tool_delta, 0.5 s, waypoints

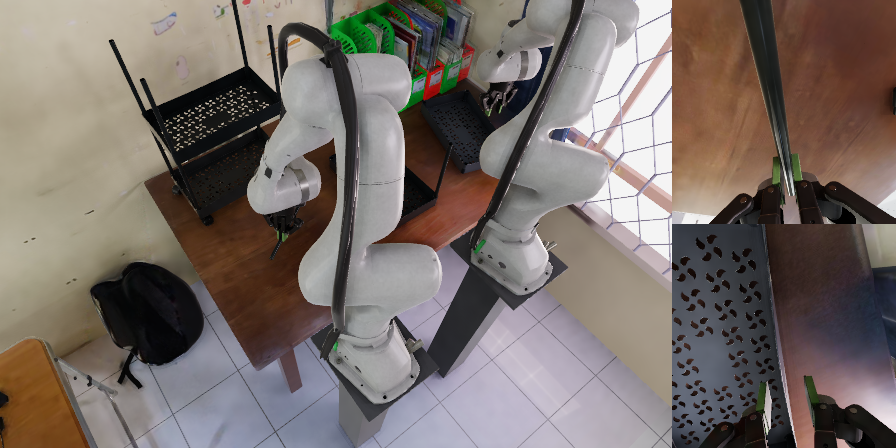R 559 1125 1255, 5 100 2, 95 -6 32, 36. L -167 1138 733, -9 98 -18, 90 0 -44, 11. Camera 1219, 0 83 56, 100 1 0

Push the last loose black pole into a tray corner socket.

L640487404499570512489
